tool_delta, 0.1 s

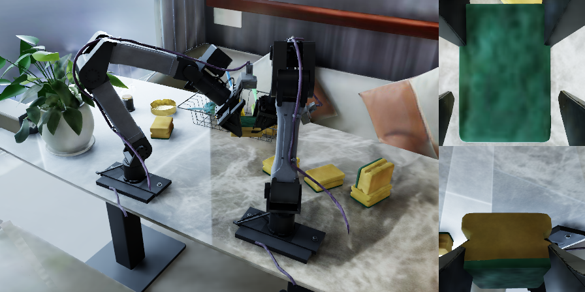R 108 620 1132, -24 97 -1, -2 -1 -100, 50. L 57 614 1134, 75 66 -1, -1 0 -100, 87. Camera 757, 0 52 85, 100 0 0

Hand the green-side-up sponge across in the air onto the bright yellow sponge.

R515499496500500500493 L529496485500499499501
